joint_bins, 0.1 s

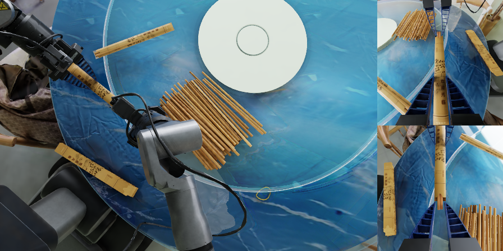R joints -45 -44 47 -98 108 -69 48, 347 -42 84, -1 48 -87, 100 2 0, 23. L joints -21 43 -15 -80 -87 -77 -1, 348 151 82, 0 -77 -64, -100 1 0, 28. Camera 337 -236 914, 11 9 -99, 62 -79 0

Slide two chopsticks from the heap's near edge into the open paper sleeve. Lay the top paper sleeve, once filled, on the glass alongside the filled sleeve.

128 128 128 128 128 128 128 70 128 128 128 128 128 128 128 52
